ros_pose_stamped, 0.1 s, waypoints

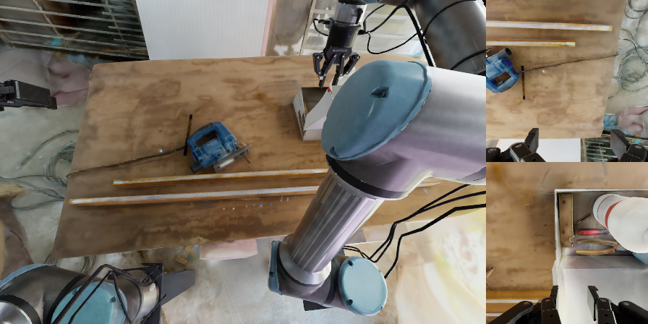R 569 -352 237, -38 2 -93, -4 -100 0, 39. L 377 354 420, 48 1 -88, 1 100 1, 88. Camera 78 -9 766, 40 -7 -91, -9 -100 4
right_pose: {position: {x: 0.5691, y: -0.3518, z: 0.2374}, orientation: {x: -0.981, y: 0.017, z: 0.193, w: 0.005}}
right_gripper: {position: 0.0395}
left_pose: {position: {x: 0.3772, y: 0.3543, z: 0.4205}, orientation: {x: 0.004, y: 0.969, z: 0.004, w: 0.247}}
left_gripper: {position: 0.0876}

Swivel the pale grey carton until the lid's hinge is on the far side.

right_pose: {position: {x: 0.5871, y: -0.3424, z: 0.2054}, orientation: {x: -0.981, y: 0.010, z: 0.192, w: 0.005}}
right_gripper: {position: 0.0397}
